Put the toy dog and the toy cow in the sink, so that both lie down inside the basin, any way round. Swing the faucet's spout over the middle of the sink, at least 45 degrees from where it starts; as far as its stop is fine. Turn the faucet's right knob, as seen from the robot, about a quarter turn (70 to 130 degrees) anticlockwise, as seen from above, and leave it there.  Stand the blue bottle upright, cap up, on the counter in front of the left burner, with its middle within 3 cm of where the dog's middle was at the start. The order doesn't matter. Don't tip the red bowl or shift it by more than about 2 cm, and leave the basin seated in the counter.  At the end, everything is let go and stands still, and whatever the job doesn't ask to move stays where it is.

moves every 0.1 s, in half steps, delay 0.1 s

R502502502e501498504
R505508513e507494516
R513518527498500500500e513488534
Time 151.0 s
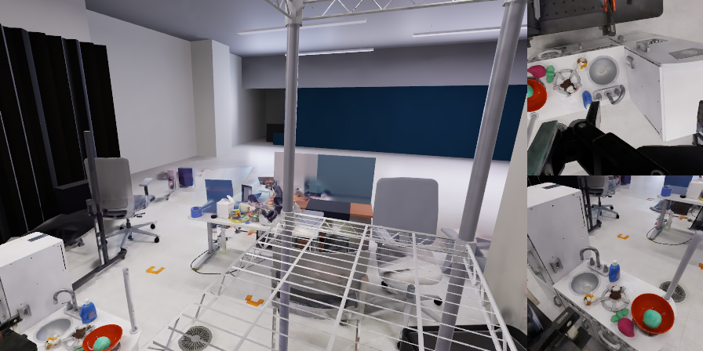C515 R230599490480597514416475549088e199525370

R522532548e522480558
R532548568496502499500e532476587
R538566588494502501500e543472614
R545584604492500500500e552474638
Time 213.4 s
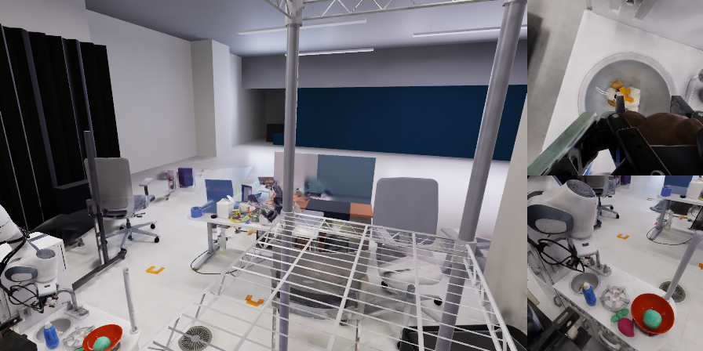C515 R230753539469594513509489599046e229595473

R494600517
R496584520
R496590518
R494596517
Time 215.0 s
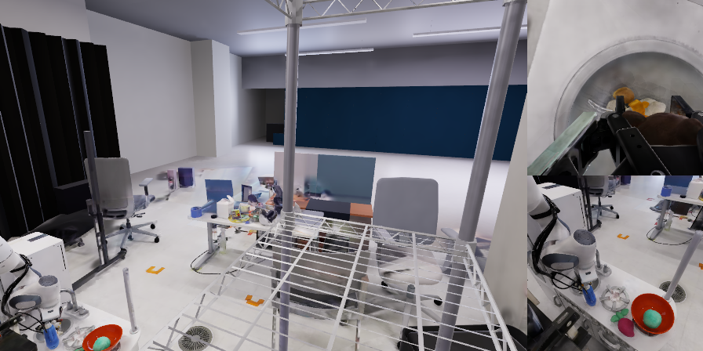C515 R228785541471594516510486598046e225630470

R497530495
R497528495
R499526496
R499520496
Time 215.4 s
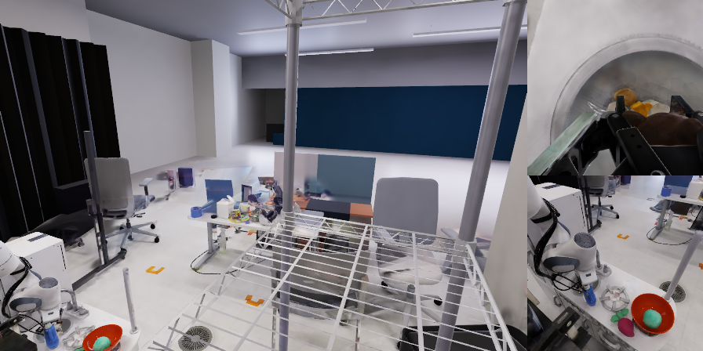C515 R228788541471594516510486598046e224632469

R497516495497496503490
R493514492497496503520
R492514490497496505520
R492514490497496505520
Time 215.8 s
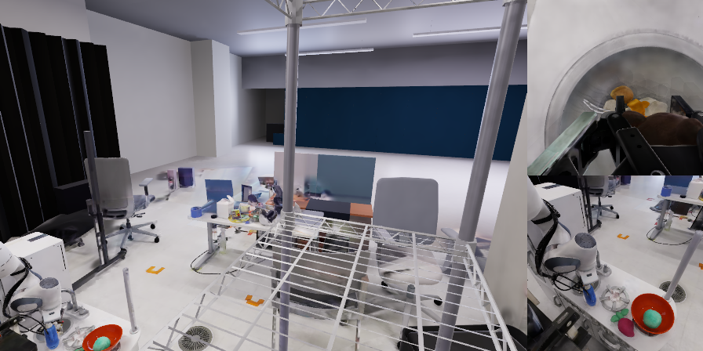C515 R229788542471594517510486598050e224633469

R492514490497496505512
R494514490497496503500
R494514490
R492514490
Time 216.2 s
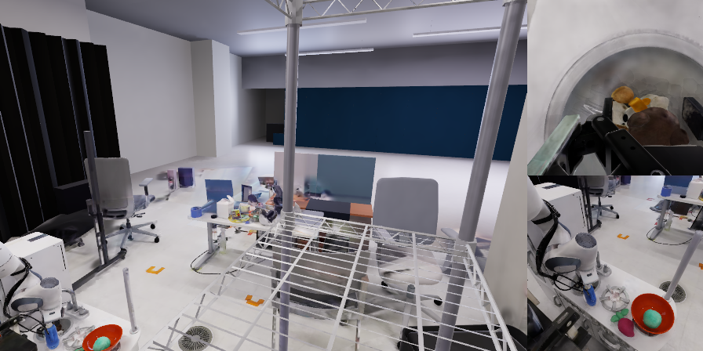C515 R229788542471594516509486599066e224633469

R492514490
R492514490
R492514490
R492514490
R492514490
R492514490
R492514490
R492514490
R492514490
R492514490
R492514490
R492514490
R492514490
R494492490
R497470493
R499446496497496503500
R501422496499494504500
R505398495504482501500
R508384490508470500500
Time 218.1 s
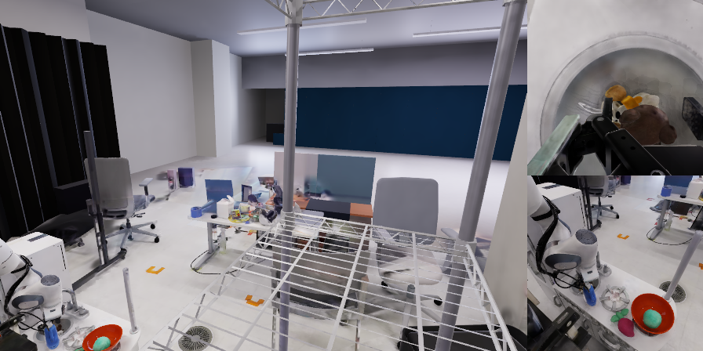C515 R230783544471594517508485599066e226628470

R510376484513460499500
R509376479513454497500
R505382475513454497500
R504390472513456495500
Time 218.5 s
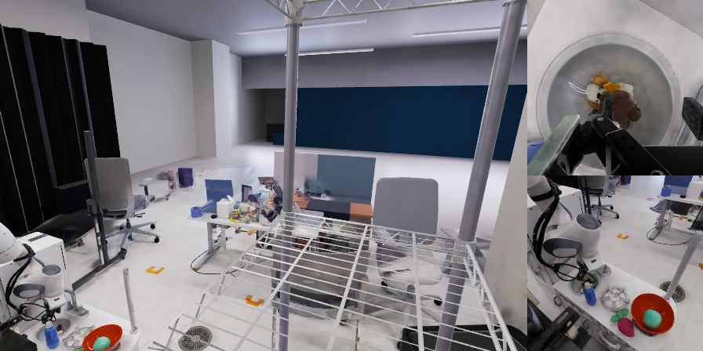C515 R232770546470594518493479597066e229616472

R498418471509468496500
R494444470504478499500
R494466472502486498500
R493478474502490500500
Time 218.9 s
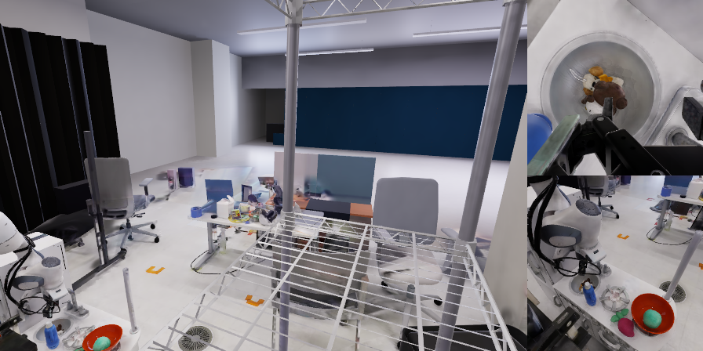C515 R233760546469593518480475595066e233606473

R496482479502492500500
R498482483502492500500
R499482487
R500486490
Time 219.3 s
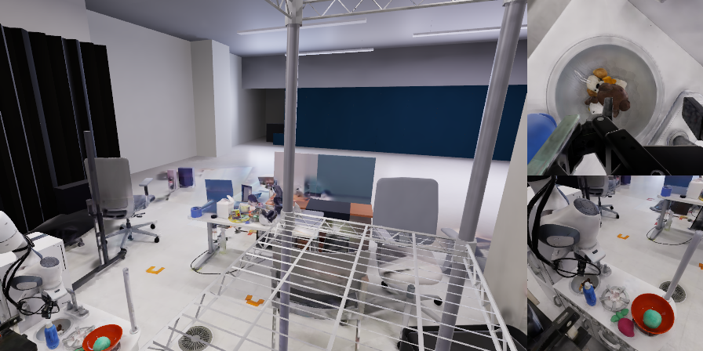C515 R232759544469593518477474594066e234604472

R498492491
R499498496
R498504498
R500506502
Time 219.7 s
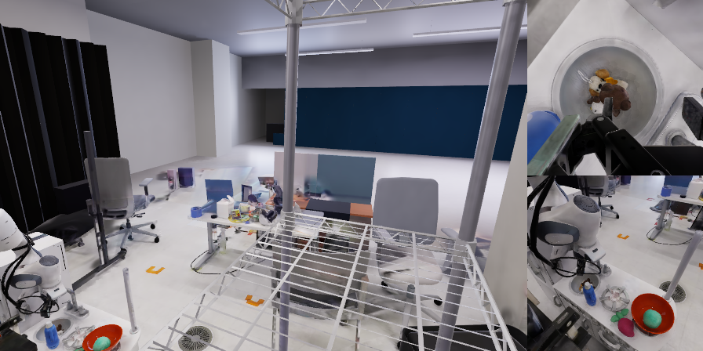C515 R232757543468593518476474594066e235602472

R500506502
R501506504
R501506504
R501506504
R501506504
R501506504
R501506504
R501506504
R501506504
R501506504
R501504504
R501504504
hold
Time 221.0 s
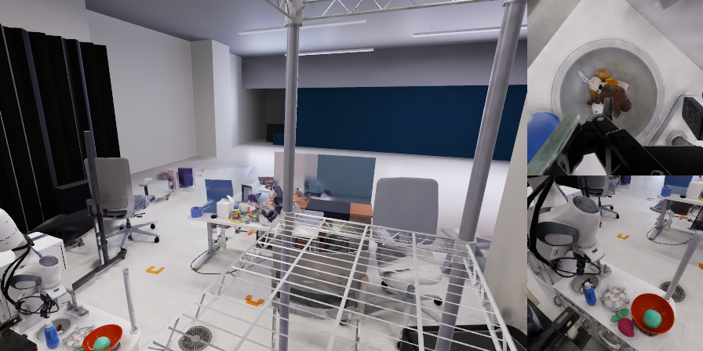C515 R232758543468593518476474594066e235602472

hold
hold
hold
hold
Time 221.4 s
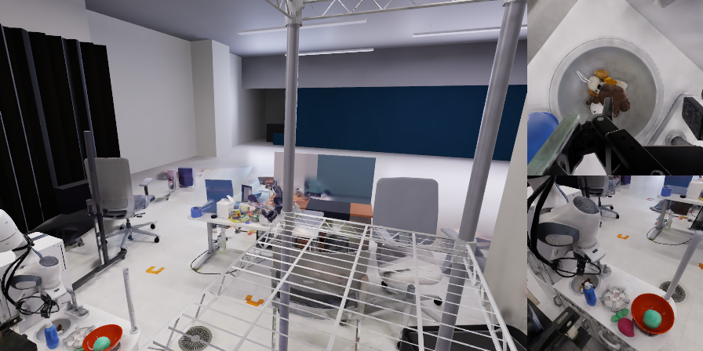C515 R232758543469593518476474593066e235603472

R509480508507488497490
R512462519513476497490
R518442530522462494494
R519424535525454497500
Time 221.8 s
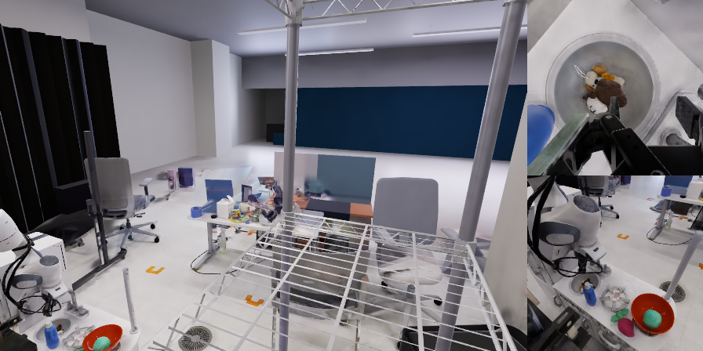C515 R233757545470593519470472591055e236602472

R521414537527450498500
R521408533527448498500
R513410534527448500500
R505412532525446499500
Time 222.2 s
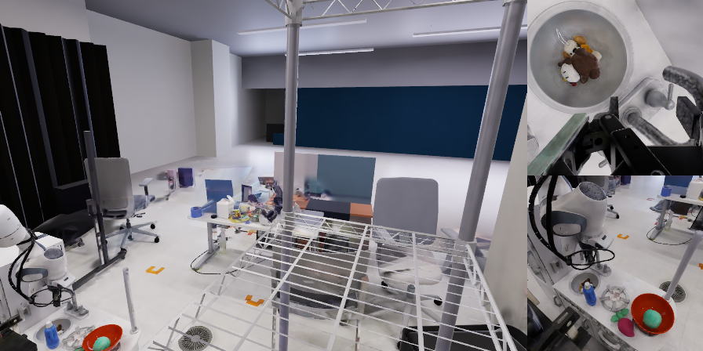C515 R238747554469592525448462576056e240598470

R492428539520454502500
R478440555516464503500
R468466561509476504500
R467490558505484505500
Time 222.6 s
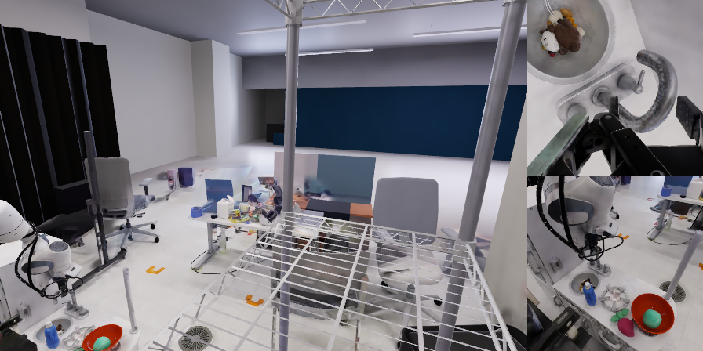C515 R238739561466590527436457563056e242597469

R470522543501488504500
R478550526499492504500
R487566512
R493572505
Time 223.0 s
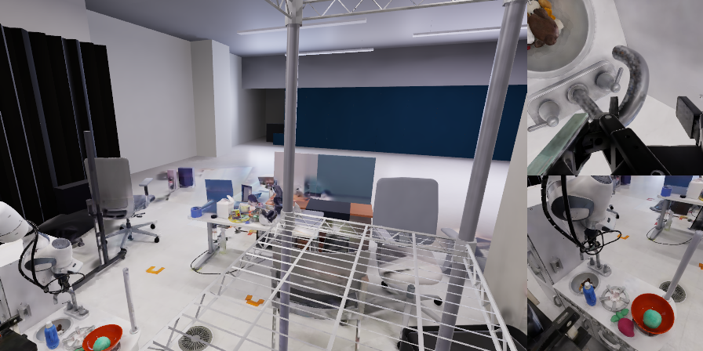C515 R234743566465590527433456560056e239602470

R498554491
R505532475
R514512462
R522496456
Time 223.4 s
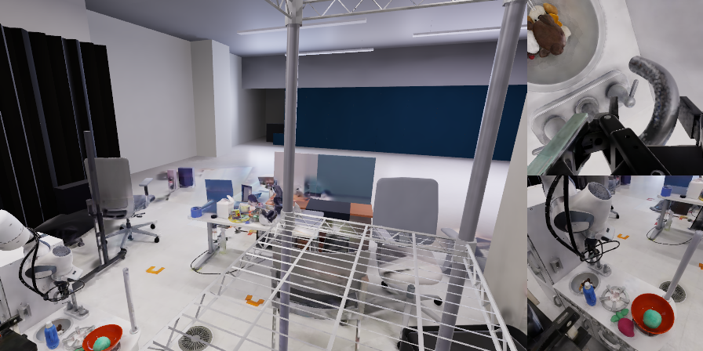C515 R234751564464590526434456561056e239608470

R516490463
R515486458
R511480459503496503500
R509478459503496503500
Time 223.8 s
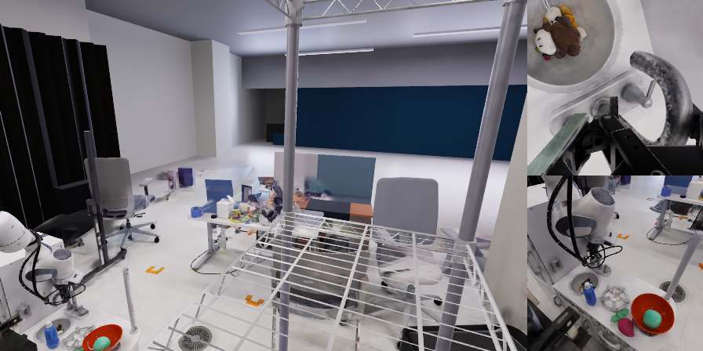C515 R237753560465590526434456561056e242608469

R506476464503496503500
R505474468502494502500
R504474470502494502500
R506474473
